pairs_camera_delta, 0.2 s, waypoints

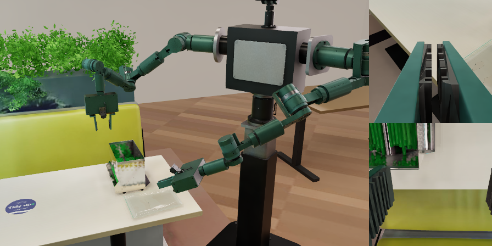R -392 20 1825, 0 94 34, -94 12 -32, 59. L -83 224 1388, -86 33 39, 28 -33 90, 5. Base. Camera 896, 0 -94 -34

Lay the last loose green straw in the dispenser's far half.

R: position x=-22 y=-19 z=+1 rotation rx=-0.3 ry=+0.1 rz=+0.6 grip=+1 | L: position x=+0 y=+0 z=+0 rotation rx=+0.1 ry=+0.0 rz=-0.1 grip=-1 | base forward=+0 left=+0 turn_left=+0.0
